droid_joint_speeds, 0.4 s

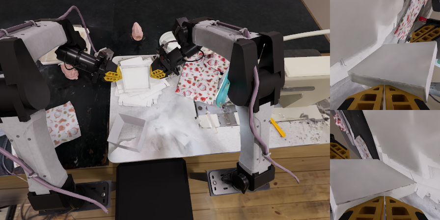R joints 17 136 110 -61 -57 22, 400 2 87, -23 81 -53, -19 -58 -80, 0. L joints 0 136 108 -84 59 5, 393 125 95, -20 -85 -48, 25 -52 82, 0. Camera 50 8 572, 38 -8 -92, -9 -99 5

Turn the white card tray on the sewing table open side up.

[0.01, 0.22, 0.35, 0.01, 0.24, -0.43, 1.00, -0.01, -0.12, -0.22, 0.76, -0.12, -0.22, 1.00]
